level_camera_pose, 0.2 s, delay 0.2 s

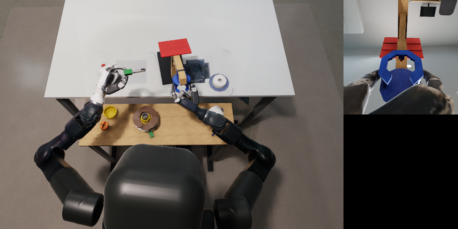R 45 837 475, -15 -20 97, -99 2 -15, 57, tips -1 78 171, 6 150 175, -6 102 117, -26 105 118, -44 107 116. L -166 741 467, 93 -30 20, -28 -26 93, 16, tips -6 85 180, -5 127 183, 9 98 122, 27 101 123, 45 104 119. Camera 1085, 0 93 37, 100 0 0
R511709369485480597401502485057t500500500i500500500m500500500r500500500l500500500 L459685367593470520472474593016t500500500i500500500m500500500r500500500l500500500

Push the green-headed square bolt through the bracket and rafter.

R511709369485480597401502485012 L460688367591464522472487595000
